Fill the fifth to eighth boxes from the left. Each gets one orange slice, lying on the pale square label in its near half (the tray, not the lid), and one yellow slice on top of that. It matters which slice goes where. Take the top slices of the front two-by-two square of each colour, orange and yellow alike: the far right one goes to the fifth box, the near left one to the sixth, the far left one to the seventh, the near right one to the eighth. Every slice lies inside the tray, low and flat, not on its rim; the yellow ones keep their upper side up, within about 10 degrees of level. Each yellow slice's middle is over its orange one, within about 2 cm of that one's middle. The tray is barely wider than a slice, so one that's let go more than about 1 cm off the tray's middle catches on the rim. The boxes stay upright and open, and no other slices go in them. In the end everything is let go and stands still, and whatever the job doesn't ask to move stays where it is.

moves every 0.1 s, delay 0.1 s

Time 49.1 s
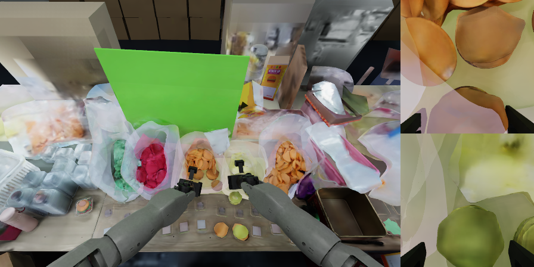C551 R550727354492587549599502513074e604642239 L491732348508587549598503479070e425639243 E500551

L500500500499500500495
L500500500500500500495
L500500499500500500495
L500500499500500500495
L500501499500500500495
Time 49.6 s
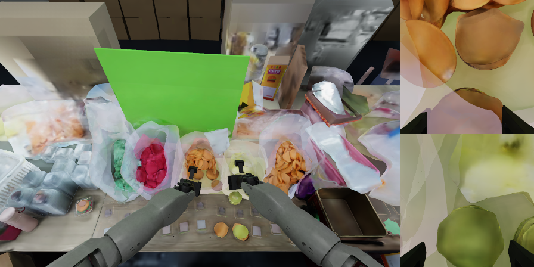C551 R550727354492587549599502513074e604642239 L491731348508587549598503478061e425639243 E500551

L499501499499500500495
L500501499499500500495
L500501499500500500495
L500500499500500500495
L500501499500500500495
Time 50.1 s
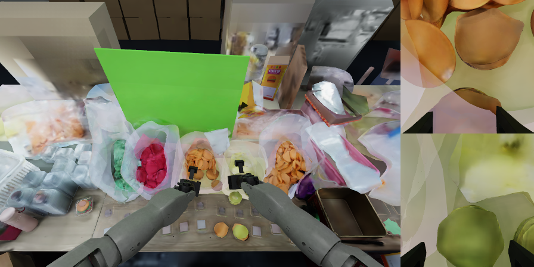C551 R550727354492587549599502513074e604642239 L491731348508587549598503478052e425639243 E500551

L499501499500500500495
L499501499499500500495
L499501499499500500509
hold
hold
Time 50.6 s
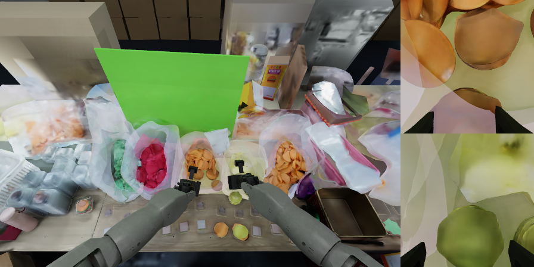C551 R550727354492587549599502513074e604642239 L491731348508587549598503478052e425639243 E500551

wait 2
L500493499
L499487499
L500476498500501500500
L498466499
L502469480500504500500
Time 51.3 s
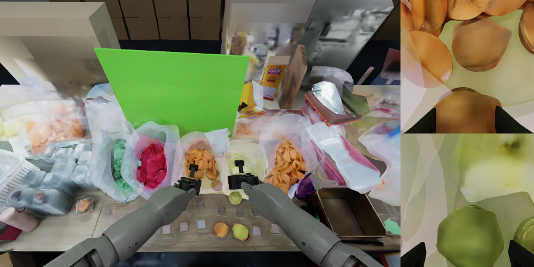C551 R550727354492587549599502513074e604642239 L492725348509587549597502478052e423639242 E500551

L508475462500506500500
L513491444499507501500
L515504435499507501500
L517507433499507500500
L516504436499507500500
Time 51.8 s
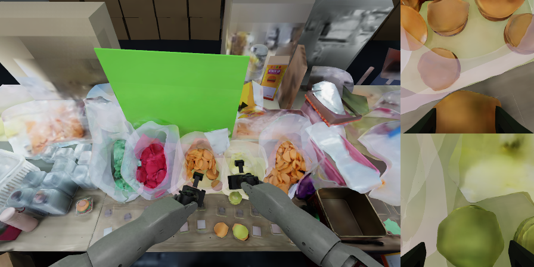C551 R550727354492587549599502513074e604642239 L498716329514587548595503468052e414637232 E500551

L513503444500506500500e492501467
L512503450500505500500e495502468
L510512459
L507518469
L503517486
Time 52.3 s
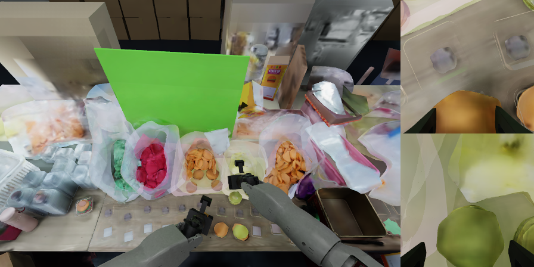C551 R550727354492587549599502513074e604642239 L505719305519587546591502460052e411638220 E500551

L500516497
L501508501
L501502501
hold
hold
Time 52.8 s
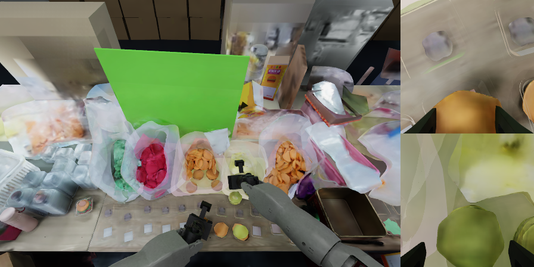C551 R550727354492587549599502513074e604642239 L505724303517587546592503460052e412639218 E500551

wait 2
R500503503 L501504501
R501507505 L502507501
R501507507500501500500 L502508500
R499505506 L501508500
R496504504 L501506501
R496504503 L500505501
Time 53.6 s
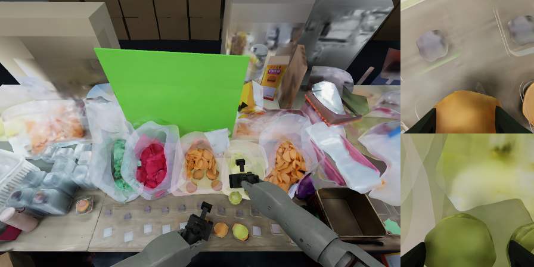C551 R552729357493587549599502511074e603642241 L505727303518587546592502460052e413639218 E500551

R498502502 L501502501
R498501501
R498500500
R497500500
R498500499
R497500499
R498501499
R498501499
R498501499
R498501499
R498501499
R498500500
hold
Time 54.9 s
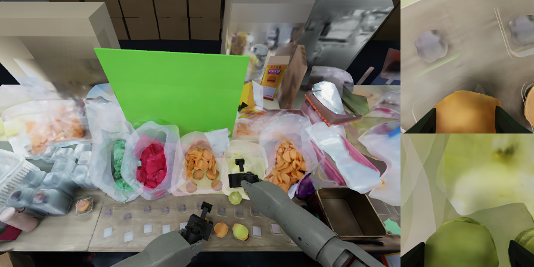C551 R551730357493587549599502511074e602642241 L506728303518587546592502460052e414640219 E500551

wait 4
R500502500
R500503500
R500503500
hold
hold
hold
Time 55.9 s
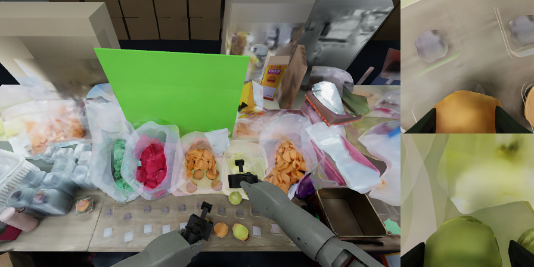C551 R551731357492587549599502512074e602642241 L506728303518587546592502460052e414640219 E500551

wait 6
R500500500500500500495 L499500500
R500500500500500500495 L498500500
R500500500500500500495 L498501499500500500514
R500500500500500500495 L498500500500500500507
R500500500500500500495
R500500500500500500495
